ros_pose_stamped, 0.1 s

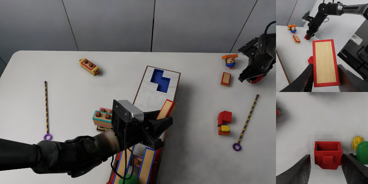R 501 -457 40, 21 -26 -94, 46 -82 33, 43. L 213 -55 204, 50 -85 -14, -67 -49 56, 31. Camera -35 5 665, 58 1 -81, 1 -100 0
right_pose: {position: {x: 0.5008, y: -0.4573, z: 0.0401}, orientation: {x: 0.952, y: 0.255, z: 0.069, w: 0.156}}
right_gripper: {position: 0.0431}
left_pose: {position: {x: 0.2131, y: -0.0552, z: 0.2045}, orientation: {x: 0.737, y: -0.162, z: 0.447, w: 0.480}}
left_gripper: {position: 0.0306}

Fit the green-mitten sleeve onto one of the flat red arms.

right_pose: {position: {x: 0.5027, y: -0.4603, z: 0.0343}, orientation: {x: 0.952, y: 0.253, z: 0.071, w: 0.159}}
right_gripper: {position: 0.0428}
left_pose: {position: {x: 0.2131, y: -0.0551, z: 0.2045}, orientation: {x: 0.738, y: -0.161, z: 0.447, w: 0.480}}
left_gripper: {position: 0.0179}
